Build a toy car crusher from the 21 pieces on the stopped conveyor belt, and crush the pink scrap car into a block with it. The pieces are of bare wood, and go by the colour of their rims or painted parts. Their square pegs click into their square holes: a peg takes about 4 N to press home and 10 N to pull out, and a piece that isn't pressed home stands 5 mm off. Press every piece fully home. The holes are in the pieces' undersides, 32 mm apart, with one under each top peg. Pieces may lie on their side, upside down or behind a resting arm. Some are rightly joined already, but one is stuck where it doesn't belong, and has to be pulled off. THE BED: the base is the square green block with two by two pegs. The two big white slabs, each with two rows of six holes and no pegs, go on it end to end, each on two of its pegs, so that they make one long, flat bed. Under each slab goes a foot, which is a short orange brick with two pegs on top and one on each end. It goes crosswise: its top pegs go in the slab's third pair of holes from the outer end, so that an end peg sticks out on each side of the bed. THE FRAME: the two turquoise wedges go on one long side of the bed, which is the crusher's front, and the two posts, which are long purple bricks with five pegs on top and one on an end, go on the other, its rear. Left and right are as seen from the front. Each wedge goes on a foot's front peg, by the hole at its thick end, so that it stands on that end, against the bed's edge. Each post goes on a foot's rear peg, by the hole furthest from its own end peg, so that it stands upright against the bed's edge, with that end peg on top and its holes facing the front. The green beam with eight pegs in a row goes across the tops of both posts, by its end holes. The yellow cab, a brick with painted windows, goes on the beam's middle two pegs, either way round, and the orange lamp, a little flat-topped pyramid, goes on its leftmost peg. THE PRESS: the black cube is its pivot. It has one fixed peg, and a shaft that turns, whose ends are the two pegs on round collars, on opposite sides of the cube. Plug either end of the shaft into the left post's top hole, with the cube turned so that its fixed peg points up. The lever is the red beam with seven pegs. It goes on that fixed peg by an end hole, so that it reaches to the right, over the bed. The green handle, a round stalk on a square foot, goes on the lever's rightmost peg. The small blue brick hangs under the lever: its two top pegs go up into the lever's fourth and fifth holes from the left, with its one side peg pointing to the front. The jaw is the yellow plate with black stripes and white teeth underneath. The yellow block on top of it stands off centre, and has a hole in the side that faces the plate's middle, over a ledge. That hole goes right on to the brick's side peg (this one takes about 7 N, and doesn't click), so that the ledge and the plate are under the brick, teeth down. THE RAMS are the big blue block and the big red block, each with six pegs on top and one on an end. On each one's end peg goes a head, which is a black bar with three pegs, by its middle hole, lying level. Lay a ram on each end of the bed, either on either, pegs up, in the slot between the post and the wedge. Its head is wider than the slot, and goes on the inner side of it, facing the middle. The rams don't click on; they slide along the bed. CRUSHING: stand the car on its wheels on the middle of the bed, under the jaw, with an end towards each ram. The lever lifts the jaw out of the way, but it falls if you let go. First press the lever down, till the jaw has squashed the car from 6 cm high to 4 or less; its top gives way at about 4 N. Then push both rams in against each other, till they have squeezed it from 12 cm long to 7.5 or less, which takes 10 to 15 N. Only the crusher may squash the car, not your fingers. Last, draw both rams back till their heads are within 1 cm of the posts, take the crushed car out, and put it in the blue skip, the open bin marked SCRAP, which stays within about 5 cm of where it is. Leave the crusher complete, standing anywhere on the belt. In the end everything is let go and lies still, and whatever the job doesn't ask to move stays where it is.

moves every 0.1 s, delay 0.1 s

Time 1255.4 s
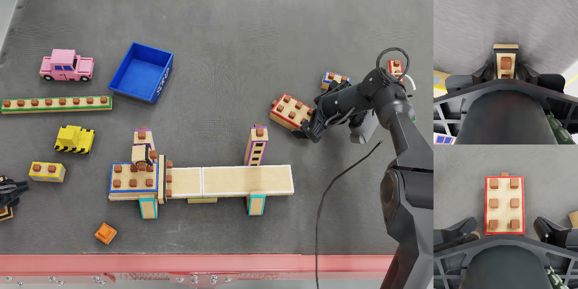C563 R558705376462588528558499581084 L391711326487594532407499464031

R493509502
R492510503500498500500
R493508502
R493507502
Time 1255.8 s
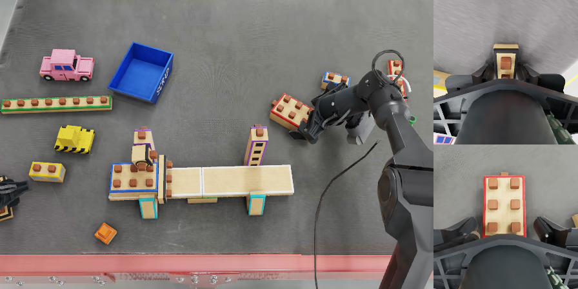C563 R557708376462588528558499582084 L391711326487594532407499464031

R494507502
R494505502
R495504501
R495502501
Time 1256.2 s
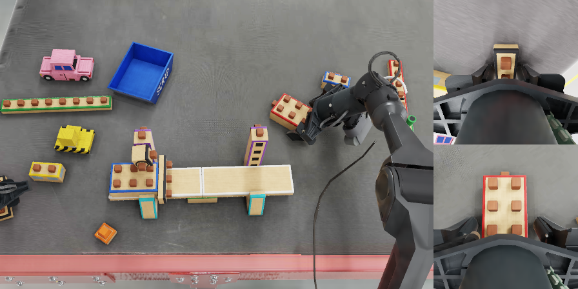C563 R557709377462588528557499582084 L391711326487594532407499464031

R496501500
R496501500
R496501500
R496501500
R496501500
R496501500
R497501500
R498501500
hold
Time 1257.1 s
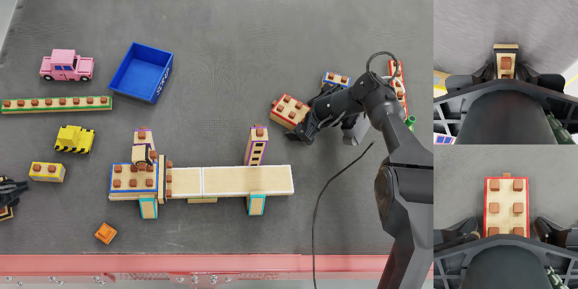C563 R556710377461588527557499582084 L391711326487594532407499464031

hold
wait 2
R500500501500500500460
R500501501500500500460
R501500501500500500460
